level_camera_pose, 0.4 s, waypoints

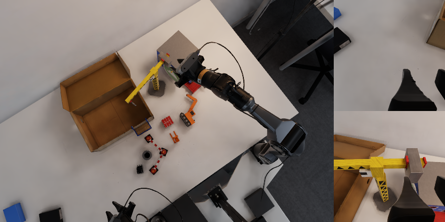R 38 788 306, -63 56 53, 65 2 76, 35. L -211 880 -240, -67 62 42, 54 2 84, 36. Camera 1088, 0 99 16, 100 0 0
R510697326437556553565502576035 L447720190433562542554502584036

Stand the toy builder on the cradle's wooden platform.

R514700325439560552566502575041
